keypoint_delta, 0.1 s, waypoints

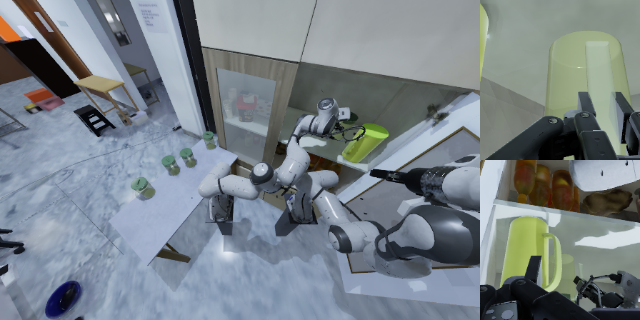R 521 443 280, 18 76 62, -96 0 28, 89. L 617 604 754, 62 70 35, -48 -1 88, 21. Camera 1104, -1 78 63, 100 1 0

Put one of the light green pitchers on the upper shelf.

R500500500500501499500501499 L540528531509500484489499522
